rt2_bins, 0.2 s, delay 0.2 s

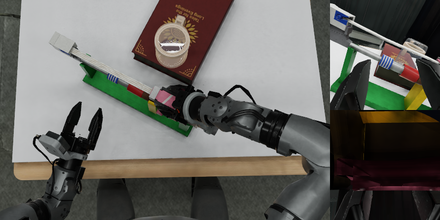R 297 -19 160, 36 60 -71, -86 51 -1, 40. L 279 147 160, 93 -36 11, -37 -83 41, 52. Camera 125 -11 952, 18 -1 -98, -4 -100 0

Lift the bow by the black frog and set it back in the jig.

0 128 128 128 128 129 129 91 128 128 128 128 128 128 95
